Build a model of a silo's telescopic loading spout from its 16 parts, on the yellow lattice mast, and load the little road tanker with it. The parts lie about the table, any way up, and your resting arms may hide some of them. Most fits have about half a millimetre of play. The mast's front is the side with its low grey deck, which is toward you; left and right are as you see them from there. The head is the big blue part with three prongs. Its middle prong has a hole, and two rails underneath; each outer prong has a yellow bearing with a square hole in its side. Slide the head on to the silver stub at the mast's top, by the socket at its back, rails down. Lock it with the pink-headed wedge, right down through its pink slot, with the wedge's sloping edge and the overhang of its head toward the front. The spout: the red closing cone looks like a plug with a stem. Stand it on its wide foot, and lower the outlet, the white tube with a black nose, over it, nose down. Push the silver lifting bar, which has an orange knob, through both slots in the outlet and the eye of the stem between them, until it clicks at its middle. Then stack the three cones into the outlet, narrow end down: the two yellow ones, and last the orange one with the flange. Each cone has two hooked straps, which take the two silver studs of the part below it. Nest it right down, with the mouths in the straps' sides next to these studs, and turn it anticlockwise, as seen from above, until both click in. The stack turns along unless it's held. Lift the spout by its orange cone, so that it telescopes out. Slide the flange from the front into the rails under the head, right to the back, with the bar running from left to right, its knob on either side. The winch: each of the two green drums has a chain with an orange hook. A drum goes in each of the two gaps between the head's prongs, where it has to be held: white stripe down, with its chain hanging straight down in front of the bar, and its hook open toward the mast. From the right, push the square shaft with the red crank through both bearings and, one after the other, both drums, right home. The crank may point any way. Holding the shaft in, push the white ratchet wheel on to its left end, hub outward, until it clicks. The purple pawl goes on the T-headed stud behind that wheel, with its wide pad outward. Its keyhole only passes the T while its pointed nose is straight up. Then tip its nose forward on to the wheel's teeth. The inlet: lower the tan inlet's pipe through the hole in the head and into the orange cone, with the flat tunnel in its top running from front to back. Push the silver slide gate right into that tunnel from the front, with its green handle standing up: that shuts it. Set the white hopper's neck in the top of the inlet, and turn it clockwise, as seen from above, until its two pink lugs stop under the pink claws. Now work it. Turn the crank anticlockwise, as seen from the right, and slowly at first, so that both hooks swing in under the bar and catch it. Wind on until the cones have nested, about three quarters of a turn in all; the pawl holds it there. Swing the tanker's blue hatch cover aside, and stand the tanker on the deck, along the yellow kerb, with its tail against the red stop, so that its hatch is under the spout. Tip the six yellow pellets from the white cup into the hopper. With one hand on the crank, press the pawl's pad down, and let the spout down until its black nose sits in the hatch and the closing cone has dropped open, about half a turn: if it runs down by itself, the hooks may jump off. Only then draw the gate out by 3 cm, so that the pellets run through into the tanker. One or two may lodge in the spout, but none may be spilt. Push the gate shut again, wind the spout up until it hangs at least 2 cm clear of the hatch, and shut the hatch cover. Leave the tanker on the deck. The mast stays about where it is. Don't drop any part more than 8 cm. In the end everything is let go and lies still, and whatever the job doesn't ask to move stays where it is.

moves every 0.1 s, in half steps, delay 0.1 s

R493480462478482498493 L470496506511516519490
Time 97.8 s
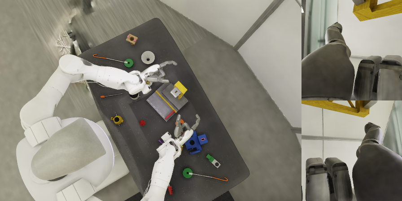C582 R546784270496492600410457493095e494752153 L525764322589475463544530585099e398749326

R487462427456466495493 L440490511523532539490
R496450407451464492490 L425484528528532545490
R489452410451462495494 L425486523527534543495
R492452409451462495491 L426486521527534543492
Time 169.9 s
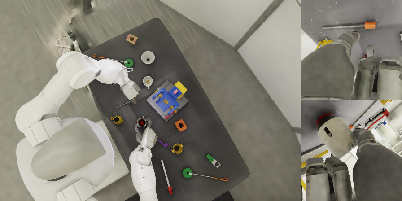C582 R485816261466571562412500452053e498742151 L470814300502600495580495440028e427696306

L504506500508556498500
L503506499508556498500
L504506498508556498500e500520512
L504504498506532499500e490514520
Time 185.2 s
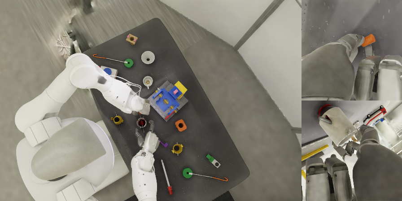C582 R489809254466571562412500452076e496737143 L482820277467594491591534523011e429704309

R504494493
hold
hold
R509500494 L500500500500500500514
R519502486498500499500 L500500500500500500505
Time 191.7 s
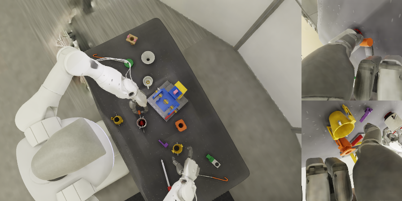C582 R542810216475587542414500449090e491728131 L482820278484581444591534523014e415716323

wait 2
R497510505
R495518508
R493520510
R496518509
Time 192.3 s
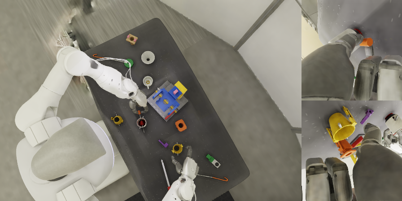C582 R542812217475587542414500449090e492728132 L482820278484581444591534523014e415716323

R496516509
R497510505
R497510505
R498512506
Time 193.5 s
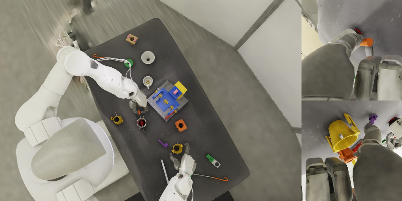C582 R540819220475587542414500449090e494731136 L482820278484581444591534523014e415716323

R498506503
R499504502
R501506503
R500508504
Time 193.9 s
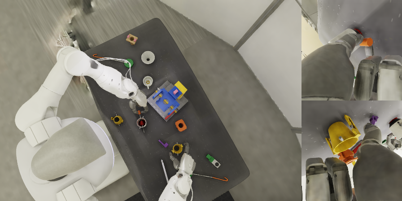C582 R539820221475587542414500449090e494732137 L482820278484581444591534523014e415716323

R497506505
R498506503
R498506503
R499504502
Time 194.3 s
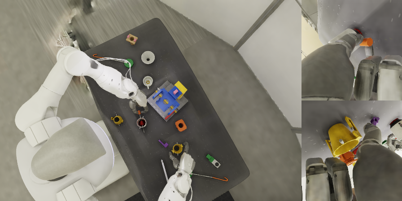C582 R539822222475587542414500449090e494732137 L482820278484581444591534523014e415716323

R500502500502502501460
R500500500502502501460
R500500500500500500460
R502500501500500500460
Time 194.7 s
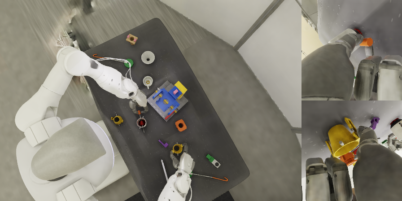C582 R539822222475587542414500449067e495733138 L482820278484581444591534523014e415716323

R502500501500500500460
R500500500500500500460
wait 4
R495470504
R491440506
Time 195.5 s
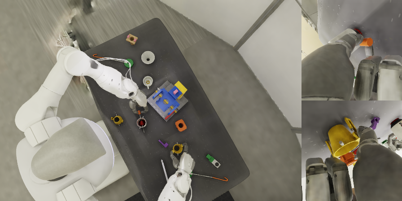C582 R538821222475587542414500449067e494732137 L482820278484581444591534523014e415716323

R466426526501496498490
R439426546501492498490
R429428554500492500490
R427430553500492500490
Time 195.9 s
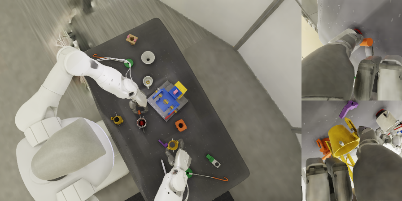C582 R529806229474587541416500446067e492727132 L482820278484581444591534523014e415716323

R450454537
R475478520
R481488514500498500490
R480486516
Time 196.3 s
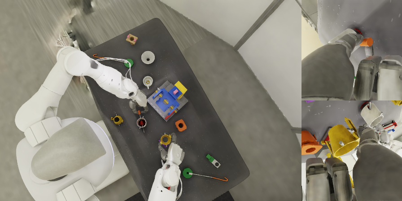C582 R519798236472587540418500443067e491724130 L482820278484581444591534523014e415716323

R480486516500496500490
R481486514
R481486514
R480486516500498500490
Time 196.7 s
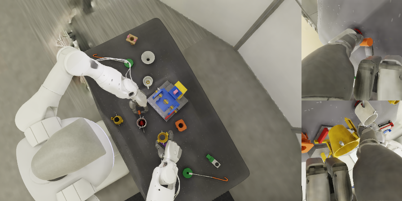C582 R515795239472587540419500442067e491724131 L482820278484581444591534523014e415716323

R486490510
R485494512
R480494516499498502490
R477492516
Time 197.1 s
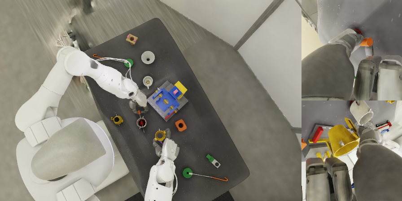C582 R512794241471587539420500441067e492723131 L482820278484581444591534523014e415716323

R477492516500498500490
R477492516
R479492517500496500490
R479494517
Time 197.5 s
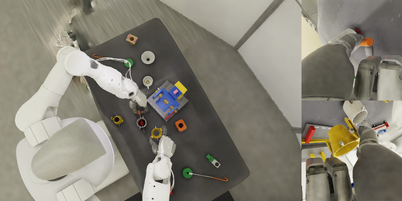C582 R507792245470587538421500439067e493723133 L482820278484581444591534523014e415716323

R477494516
R485494512
R485500512500498500490
R480504516
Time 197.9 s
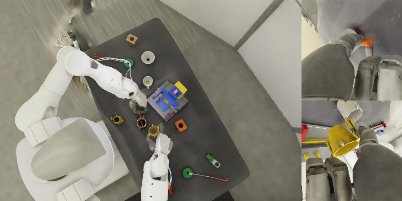C582 R503791248470587538421499438067e494723135 L482820278484581444591534523014e415716323

R477506516500496500490
R477506516
R479506517
R478506519500498500490
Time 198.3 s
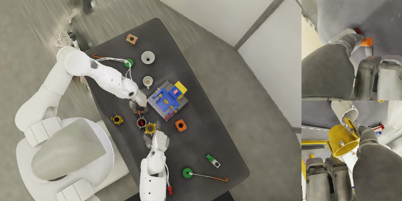C582 R499792251469588537423499437067e495723138 L482820278484581444591534523014e415716323

R476506518
R477506516500496500490
R486504510
R489506510
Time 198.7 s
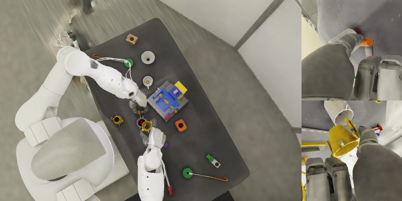C582 R494794254468588536424499435067e497724141 L482820278484581444591534523014e415716323

R486510510
R486512510
R487512508500498500490
R490510508
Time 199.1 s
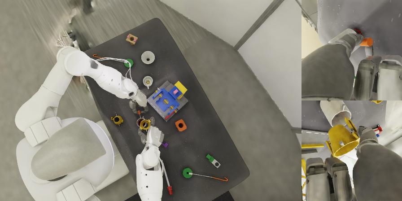C582 R492796256468588536424499435067e498725144 L482820278484581444591534523014e415716323

R490508508
R490508508
R491508506
R494506506
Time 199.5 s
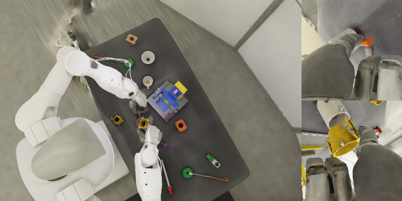C582 R489797258468588536425499434067e499725146 L482820278484581444591534523014e415716323

R494506506500498500490
R495506504
R493504503
R494504506
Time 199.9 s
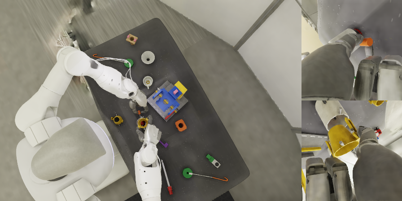C582 R488799259468588535425499434067e499726147 L482820278484581444591534523014e415716323

R494504506
R495504504
R495506504
R495506504
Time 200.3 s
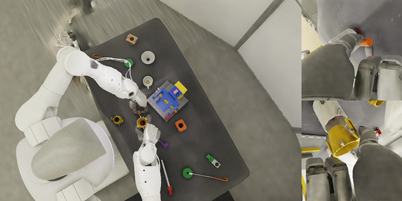C582 R487800259468588535425499433067e500726149 L482820278484581444591534523014e415716323

R495504504
R495504504500498500490
R495504504
R495504504
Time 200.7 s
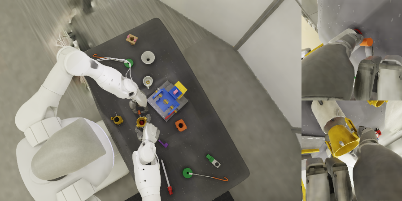C582 R486801260467588535426499433067e500727150 L482820278484581444591534523014e415716323

hold
hold
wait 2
R501504498
R501506498
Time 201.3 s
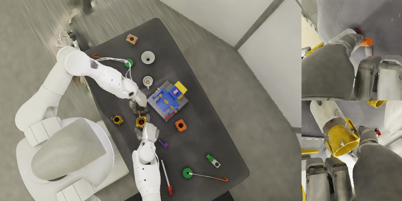C582 R486801260467588535426499433067e500727150 L482820278484581444591534523014e415716323

R498506499
R498506499
R498506499
R498506499
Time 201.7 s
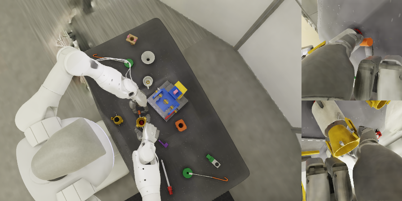C582 R486803260467588535426499433067e500728150 L482820278484581444591534523014e415716323

R500508500
R499508502
R497506501
R498506499
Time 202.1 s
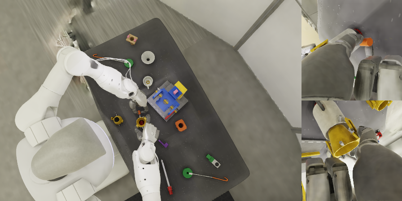C582 R486804260467588535426499433067e500729151 L482820278484581444591534523014e415716323

R500506500
R500506500
R500508500
R499508502
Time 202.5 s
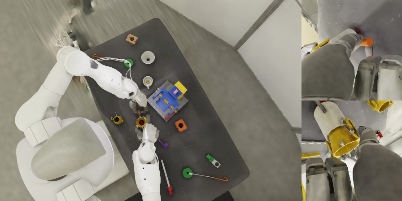C582 R486806260467588535426499433067e500729151 L482820278484581444591534523014e415716323

R497506501e503494509
R498506499e502492508
R500504500
R499506502
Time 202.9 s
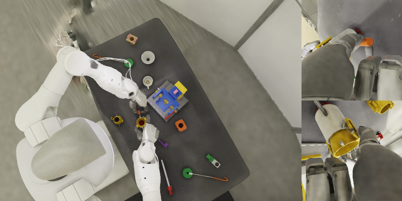C582 R486807260467588535426499433067e501729153 L482820278484581444591534523014e415716323

R499508502
R500506500
R500506500
R499506502
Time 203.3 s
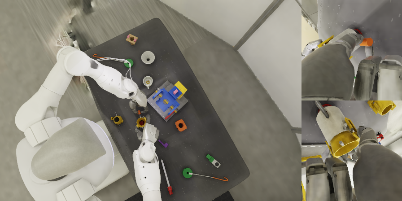C582 R486809260467588535426499433067e501729153 L482820278484581444591534523014e415716323

R497508501
R498508499
R500506500
R500506500
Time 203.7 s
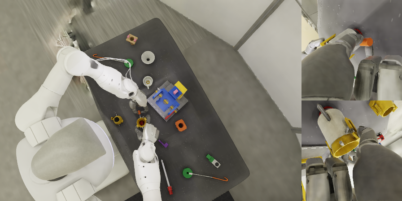C582 R486810260467588535426499433067e501730154 L482820278484581444591534523014e415716323

R499506502
R499506502
R498506499
R498506499
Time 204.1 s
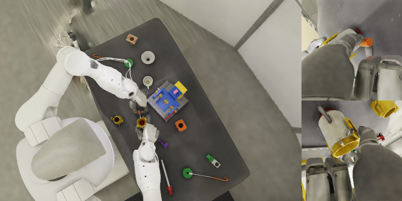C582 R486811260467588535426499433067e501731154 L482820278484581444591534523014e415716323

R498504499
R500500500
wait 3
R500500500500488500490
R502500501500476500490
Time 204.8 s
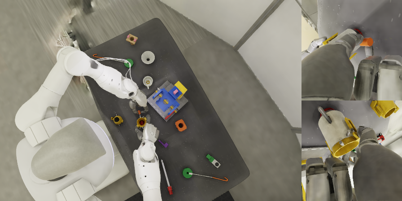C582 R486811260467588535427500432067e501731155 L482820278484581444591534523014e415716323

R502500501500472500490
R499500502500472500490
R500500500500472500490
R500500500500472500490
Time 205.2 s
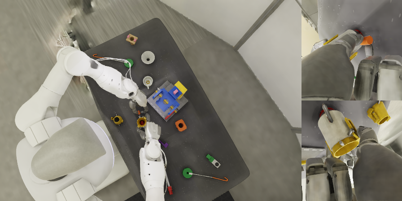C582 R487811261461588528442500419067e501729157 L482820278484581444591534523014e415716323

R499500502500472500490
R499502502500472500490
R499502502498472499490
R500500500500500500490
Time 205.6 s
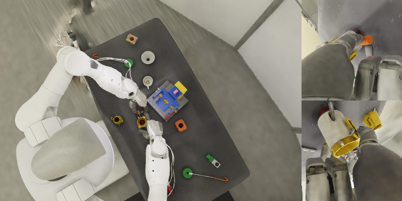C582 R488811261456588520459500409067e502729161 L482820278484581444591534523014e415716323

R500500500500500500490
hold
hold
hold
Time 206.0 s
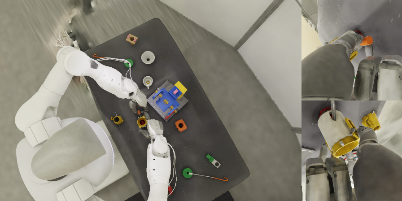C582 R488811261456588519461500408067e502729162 L482820278484581444591534523014e415716323

hold
R498500499500500500514
R498500499500500500508
R500500500500500500508
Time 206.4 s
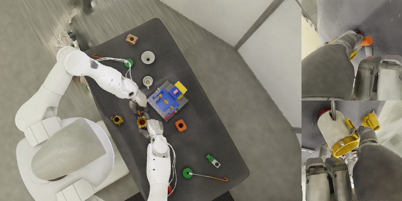C582 R487811261456588519461500408068e502729162 L482820278484581444591534523014e415716323

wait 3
R500496500
R497494501
R499494502500500500460
R500498500500500500460
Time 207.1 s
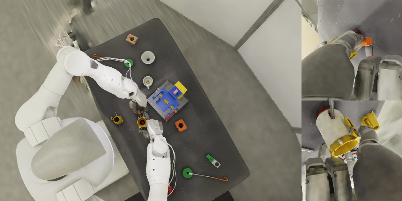C582 R487811261455588518461500408069e502728162 L482820278484581444591534523014e415716323

R500498500500500500460
R502498501500500500460
R502500501500500500460
hold
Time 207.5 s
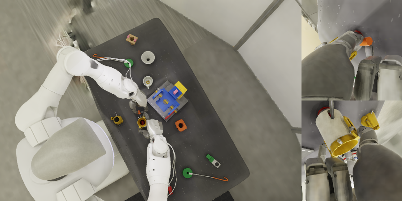C582 R487811261456588518461499408068e502728162 L482820278484581444591534523014e415716323

hold
hold
hold
R500498500500490500490
R500498500500478500490
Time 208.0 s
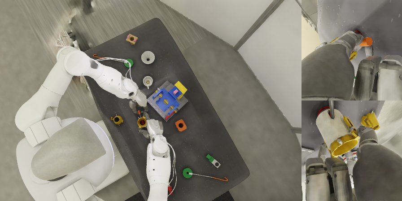C582 R487810261455588517463499407068e502728162 L482820278484581444591534523014e415716323

R502500501500476500490
R501500503500476500490
R499500502501476498490
R499500502501476498490
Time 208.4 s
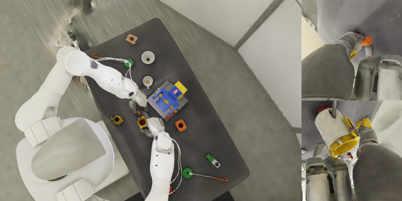C582 R488810261453588510479500402068e503728167 L482820278484581444591534523014e415716323

R500502500500474500490
R499502502498474499490
R496502500498486499490
R500500500500500500490
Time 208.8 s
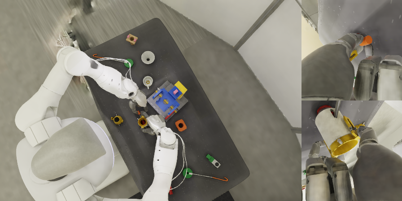C582 R488810262453588503495500400068e503729173 L481820278483581444591534523014e415716323

R500500500500500500490 L503498502
L503498502
hold
hold
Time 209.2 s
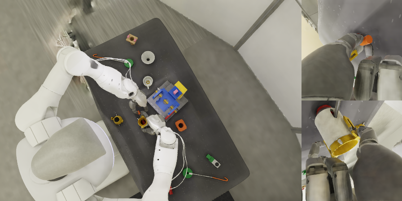C582 R488810262453588502496500400068e503729173 L482820278484581444591534523014e415716323

hold
R498500499500500500528 L502500501500500500520
R498500499500500500528 L502500501500500500520
R500500500500500500523 L500500500500500500511
R503500499500500500505
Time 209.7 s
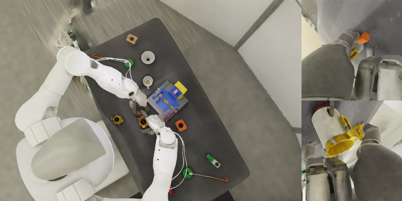C582 R488810262453588502496500400088e503729173 L482820278484581444591534523030e415716323

hold
hold
hold
R514476500 L503480514
R529452500 L506460528
